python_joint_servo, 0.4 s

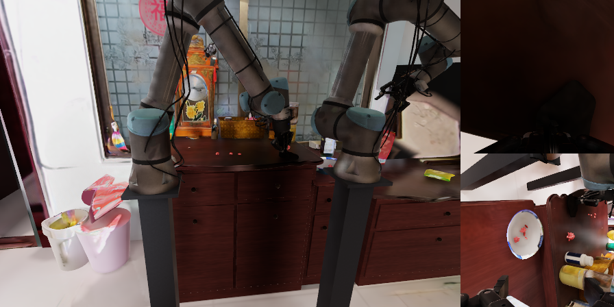R joints 16 -73 91 -63 -70 -70, 322 -667 324, 15 73 -67, 15 65 74, 88. L joints 8 -70 123 -155 -84 65, 230 -164 136, 14 -21 -97, 53 -81 25, 9. Camera -715 199 445, 95 -13 -30, -13 -99 1
right.servo_j([0.279, -1.275, 1.583, -1.102, -1.220, -1.225])
right.gripper.move(0.088)
left.servo_j([0.132, -1.224, 2.140, -2.713, -1.463, 1.136])
left.gripper.move(0.009)

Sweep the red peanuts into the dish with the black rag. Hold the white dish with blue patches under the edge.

left.servo_j([0.156, -1.281, 2.223, -2.732, -1.488, 1.210])
left.gripper.move(0.000)
